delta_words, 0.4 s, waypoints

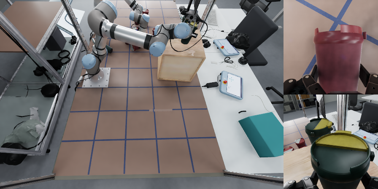R 348 550 824, 43 53 73, 86 1 -52, 79. L -34 950 1172, -28 95 -17, -52 0 85, 76. Camera 993, 1 87 48, 100 -1 0

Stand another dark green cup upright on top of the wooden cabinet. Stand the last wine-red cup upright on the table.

R right 29 down 19 away 28 tipaway 6 ccw 3 tipright 3 close 41 L right 0 tipaway 0 close 40
